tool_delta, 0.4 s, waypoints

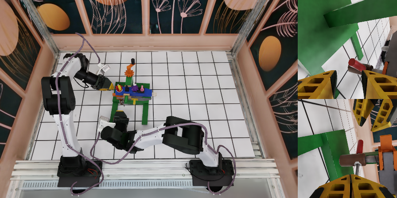R -139 860 413, -17 26 95, 21 -93 29, 0. L -191 844 543, 81 57 -13, 50 -79 -34, 29. Camera 967, 1 87 49, 100 -1 0

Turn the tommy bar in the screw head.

R500500500500500500500 L499499500501500500496
